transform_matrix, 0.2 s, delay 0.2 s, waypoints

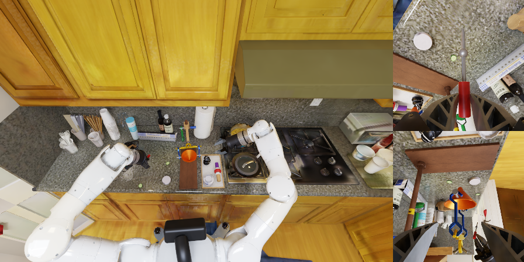R 516 -182 287, 10 80 -59, -99 14 1, 52. L 485 222 284, 54 -17 -83, 71 62 33, 13. Camera -87 -37 1111, 67 -4 -74, -6 -100 -1
right matrix: -0.093 -0.990 0.101 0.516 -0.587 0.137 0.798 -0.182 -0.804 0.015 -0.594 0.287; gripper: 0.052
left matrix: -0.458 0.708 0.537 0.485 0.761 0.625 -0.173 0.222 -0.458 0.330 -0.825 0.284; gripper: 0.013

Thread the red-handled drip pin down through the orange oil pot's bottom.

right matrix: -0.091 -0.991 0.102 0.517 -0.589 0.136 0.797 -0.182 -0.803 0.012 -0.596 0.287
left matrix: -0.468 0.646 0.603 0.486 0.676 0.701 -0.227 0.181 -0.569 0.301 -0.765 0.302; gripper: 0.000
